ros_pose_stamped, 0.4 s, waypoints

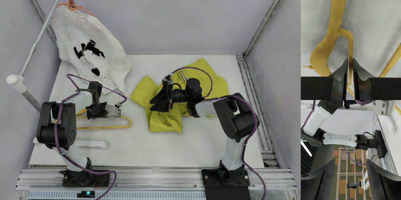R 278 13 196, -4 100 -1, -2 -1 -100, 55. L 302 314 22, 10 -1 -99, -99 -4 -10, 6. Camera -159 17 969, 51 1 -86, 0 -100 -1
right_pose: {position: {x: 0.2775, y: 0.0127, z: 0.1955}, orientation: {x: -0.710, y: -0.008, z: 0.023, w: 0.704}}
right_gripper: {position: 0.0555}
left_pose: {position: {x: 0.3024, y: 0.3139, z: 0.0220}, orientation: {x: -0.722, y: 0.691, z: -0.039, w: 0.033}}
left_gripper: {position: 0.0063}

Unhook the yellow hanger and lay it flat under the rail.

right_pose: {position: {x: 0.2775, y: 0.0127, z: 0.1955}, orientation: {x: -0.711, y: -0.008, z: 0.023, w: 0.702}}
right_gripper: {position: 0.0562}
left_pose: {position: {x: 0.2940, y: 0.3169, z: 0.0166}, orientation: {x: -0.721, y: 0.692, z: -0.017, w: 0.023}}
left_gripper: {position: 0.0000}
